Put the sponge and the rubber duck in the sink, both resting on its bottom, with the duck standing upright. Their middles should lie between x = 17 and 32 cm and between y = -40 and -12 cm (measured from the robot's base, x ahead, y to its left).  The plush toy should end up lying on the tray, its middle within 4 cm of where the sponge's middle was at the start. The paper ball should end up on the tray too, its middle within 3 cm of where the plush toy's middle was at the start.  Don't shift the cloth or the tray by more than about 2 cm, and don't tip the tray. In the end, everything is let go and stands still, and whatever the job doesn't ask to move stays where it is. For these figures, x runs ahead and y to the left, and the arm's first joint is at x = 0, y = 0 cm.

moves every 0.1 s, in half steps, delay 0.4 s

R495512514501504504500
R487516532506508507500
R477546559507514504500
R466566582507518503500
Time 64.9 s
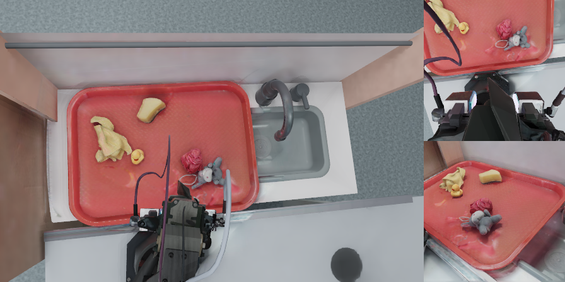C578 R509614241503600503400503502047

R458582592504518501500
R460586598504520501500
R460588598502522501500
R462590600503522497500
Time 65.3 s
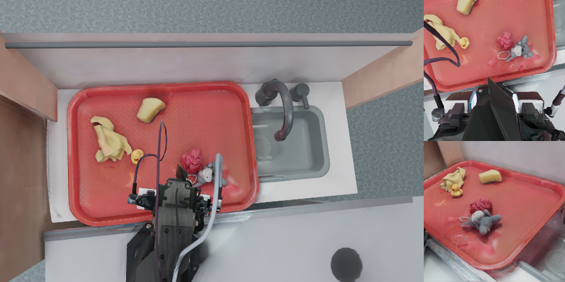C578 R507621249503600508401502512047

R463586595503520497500
R465582593504520499500
R470566579506518499500
R475552570505514497500
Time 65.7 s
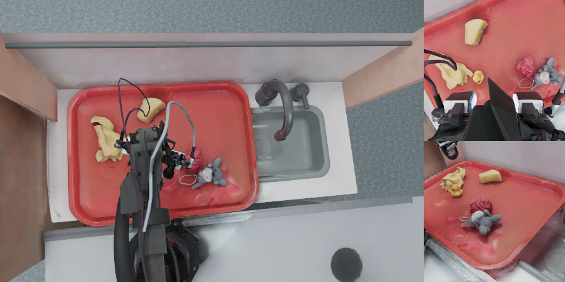C578 R499639269503599512404499529047

R481534550504510499500
R485518539504506501500
R493504524
R496496517
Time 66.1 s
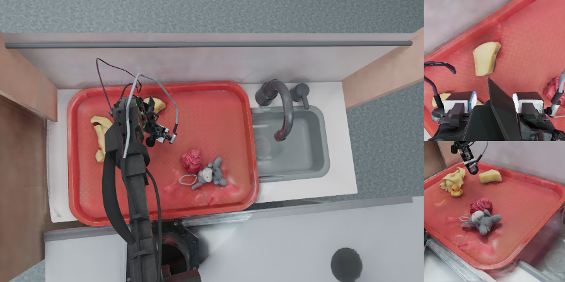C578 R493656283507599512410501543047

R499494513
R497494513
R497494513
R499496506
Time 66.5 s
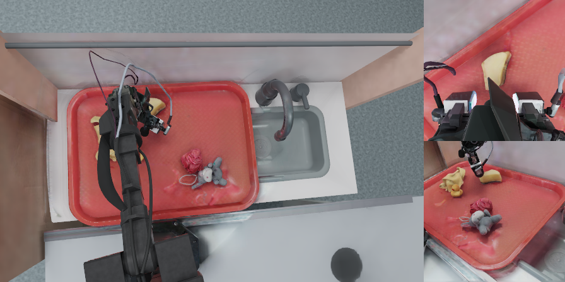C578 R491660288508599512412502547047

hold
hold
hold
hold
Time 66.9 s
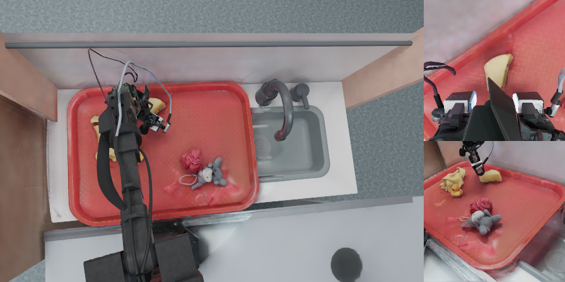C578 R491660289508599513412501547047

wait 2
R510512500
R520524499
R520538497
R516544498
R511538493
R506528492
R507514494
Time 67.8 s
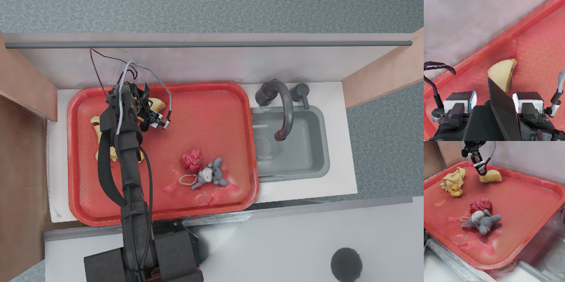C578 R491661292507598517411498546047

R507506494
R505504495
R505502497
R505504495
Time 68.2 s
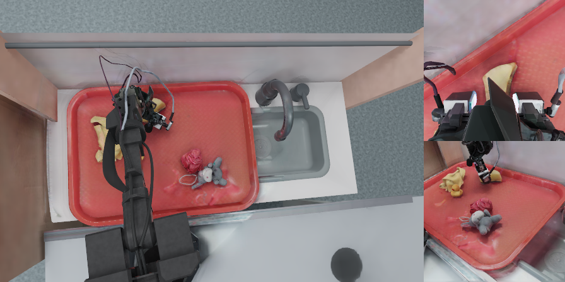C578 R492667292507598517411499546047

R503502495
hold
hold
hold
hold
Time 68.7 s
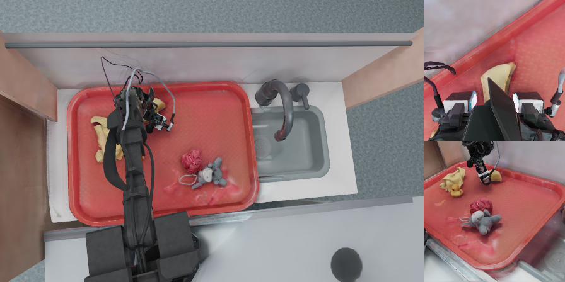C578 R492668291507598516411499546047

R500506500
R502512500
R502512500
R502512500
R500512500
R500510500
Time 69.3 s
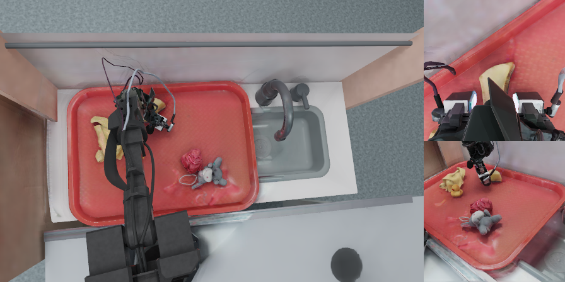C578 R493668291507598516411499546047

R500512500
R500514498
R500512498
R500500500
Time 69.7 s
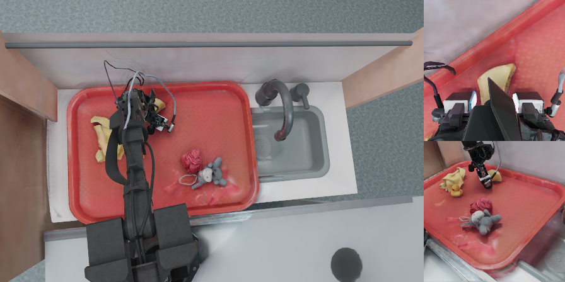C578 R493671291507598516411499546047

hold
hold
hold
R499492502500500500464
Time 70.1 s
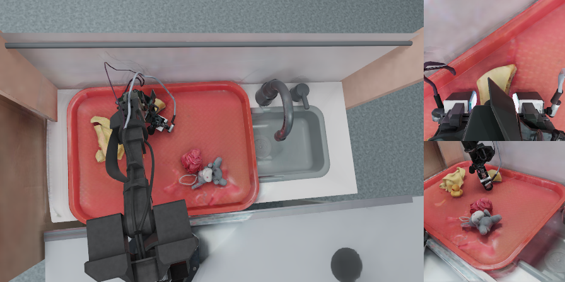C578 R493672292508598516411499546047

R496478507500500500464
R497482507500500500478
R497488503500500500488
R497490503500500500488
R497492503500500500488
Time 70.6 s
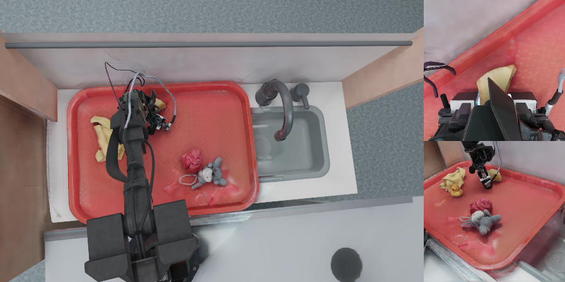C578 R493672291508598516411500546029

R497492503
R497492503
R499494502
R499496502
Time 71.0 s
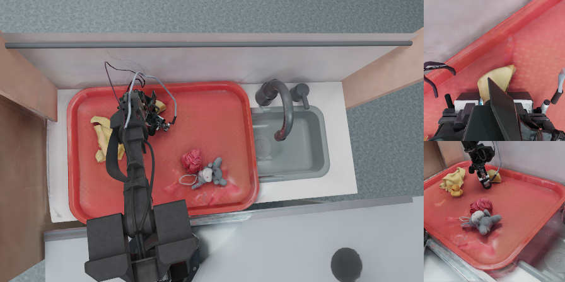C578 R493672291508599514411501546024

hold
hold
hold
hold
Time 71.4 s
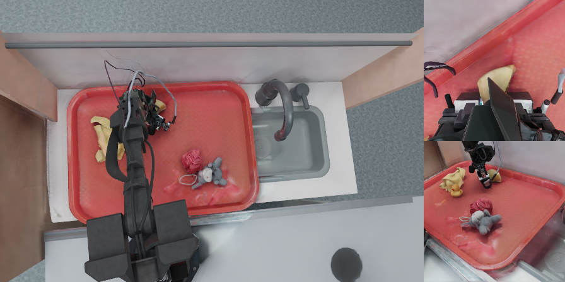C578 R493671291509599514411501546024

R502480501502500500505
R500460502
R524442490
R548438476
R582454458
R607476442500502502500
R619492431
R618492435
